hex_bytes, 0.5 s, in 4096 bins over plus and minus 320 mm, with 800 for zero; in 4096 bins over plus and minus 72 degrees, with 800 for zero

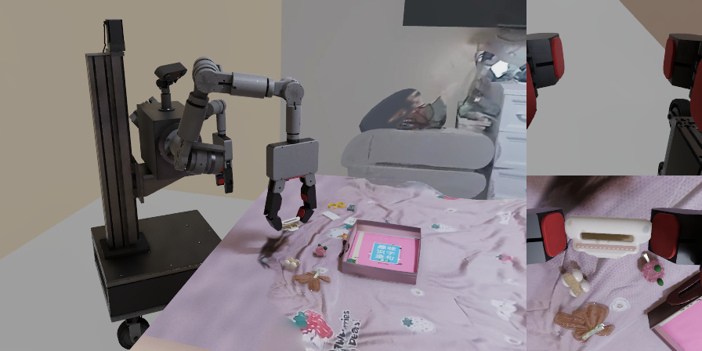R 96 755 1599, 1 100 0, 87 0 49, 58. L -211 1019 2614, 2 100 -1, 38 -1 -92, 106. Base. Head -52 38. Camera 859, 0 34 94, 100 0 0

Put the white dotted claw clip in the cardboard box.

7BC89A7F37E37E37A88DE800800800800800800000800800800800800
